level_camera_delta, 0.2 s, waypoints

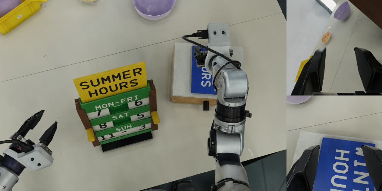R 170 825 402, -8 70 71, 100 3 7, 56. L -215 750 189, 48 21 85, 50 73 -47, 38. Camera 939, 0 95 31, 100 0 0

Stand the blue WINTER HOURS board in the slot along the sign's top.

R520504491494517496499 L513493471515503519497
